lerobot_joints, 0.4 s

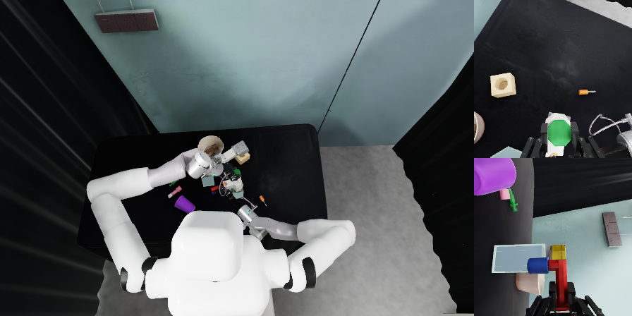R joints 44 47 -101 -107 -29 29 -34, 394 16 138, 75 67 -4, 4 1 100, 15. L joints -93 31 90 -107 -104 54 20, 422 -55 238, 28 -51 -82, -88 -48 0, 32. Camera -96 -48 1296, 49 -1 -87, -1 -100 1
{"right_j1.pos": 44.1, "right_j2.pos": 46.6, "right_j3.pos": -100.5, "right_j4.pos": -106.9, "right_j5.pos": -28.9, "right_j6.pos": 29.3, "right_j7.pos": -34.0, "right_grip.pos": 20, "left_j1.pos": -93.3, "left_j2.pos": 30.5, "left_j3.pos": 89.8, "left_j4.pos": -106.8, "left_j5.pos": -104.1, "left_j6.pos": 53.5, "left_j7.pos": 19.9, "left_grip.pos": 44}

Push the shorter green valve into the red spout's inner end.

{"right_j1.pos": 44.2, "right_j2.pos": 46.7, "right_j3.pos": -100.5, "right_j4.pos": -107.1, "right_j5.pos": -28.7, "right_j6.pos": 29.8, "right_j7.pos": -33.5, "right_grip.pos": 40, "left_j1.pos": -93.3, "left_j2.pos": 30.5, "left_j3.pos": 89.8, "left_j4.pos": -106.8, "left_j5.pos": -104.1, "left_j6.pos": 53.5, "left_j7.pos": 19.9, "left_grip.pos": 0}
